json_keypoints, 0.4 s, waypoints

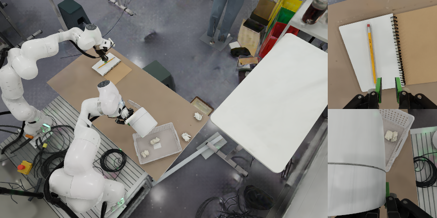R 379 -258 214, -4 -37 -93, -100 10 0, 9. L 665 318 98, 0 0 -100, -15 -99 0, 25. Camera 137 -758 1449, 33 29 -90, 64 -77 -1
{"right": {"points": [383.5, -213.6, 325.0, 393.6, -259.6, 213.7, 365.0, -256.8, 213.7]}, "left": {"points": [665.5, 317.5, 218.2, 662.0, 295.7, 98.2, 668.5, 340.0, 98.3]}}

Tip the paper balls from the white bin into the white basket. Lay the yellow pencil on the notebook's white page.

{"right": {"points": [392.6, -187.9, 323.5, 403.2, -182.5, 203.7, 383.3, -180.3, 203.7]}, "left": {"points": [665.4, 317.7, 217.8, 663.0, 295.4, 97.7, 669.1, 340.3, 97.8]}}
